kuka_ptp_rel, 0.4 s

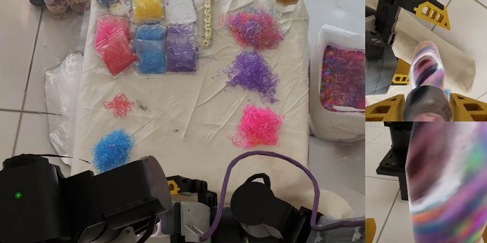R joints 66 100 19 61 -26 -14, 86 58 290, -5 95 -31, 99 8 8, 92. L joints -70 69 64 -69 -1 80, 84 85 393, 10 -25 -96, -49 83 -27, 38. Camera 1 3 1080, 31 3 -95, 6 -100 -1

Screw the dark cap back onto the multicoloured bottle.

R: PTP_REL {A1 -3.75, A2 -15.63, A3 -4.83, A4 -11.78, A5 -3.75, A6 -1.65}
R: GRIP(93.0)
L: GRIP(0.0)
